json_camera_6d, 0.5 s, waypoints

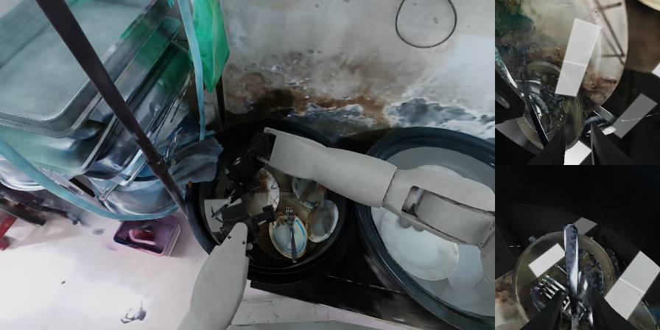R -55 102 767, -51 77 40, -69 -64 35, 24. L -32 167 726, -8 13 99, 31 94 -10, 21. Base. Head -3 60. Camera 1511, 0 -49 -87
{"right": {"position": [-0.055, 0.102, 0.767], "rotation": [-0.522, 0.092, -0.848, -0.686, -0.636, 0.353], "gripper": 0.024}, "left": {"position": [-0.032, 0.167, 0.726], "rotation": [0.946, -0.303, 0.117, 0.314, 0.944, -0.096], "gripper": 0.021}, "base": [0.000, 0.000, 0.000], "head": [-0.051, 1.048]}

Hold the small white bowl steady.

{"right": {"position": [-0.055, 0.102, 0.767], "rotation": [-0.520, 0.092, -0.849, -0.687, -0.636, 0.352], "gripper": 0.024}, "left": {"position": [-0.039, 0.171, 0.753], "rotation": [0.946, -0.299, 0.123, 0.311, 0.946, -0.091], "gripper": 0.022}, "base": [0.000, 0.000, 0.000], "head": [-0.051, 1.049]}
